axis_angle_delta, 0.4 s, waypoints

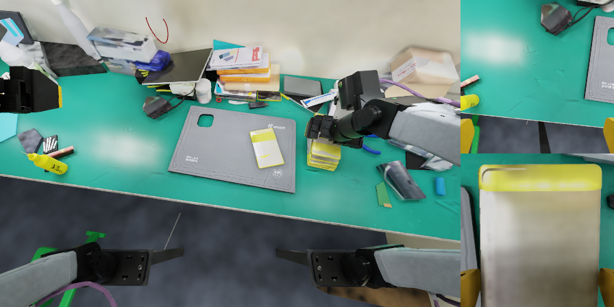R 350 -294 79, 39 -12 -91, -25 -97 2, 84. L 276 347 313, 49 -3 -87, -2 -100 2, 92. Camera 58 1 552, 43 0 -90, 1 -100 0

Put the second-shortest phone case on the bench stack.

right position: 0.7 -1.0 -0.6; rotation: 0.14 -0.46 0.88 6.3; gripper: 7.2
left position: 0.0 0.0 0.0; rotation: -0.04 0.76 -0.65 0.1; gripper: 9.3
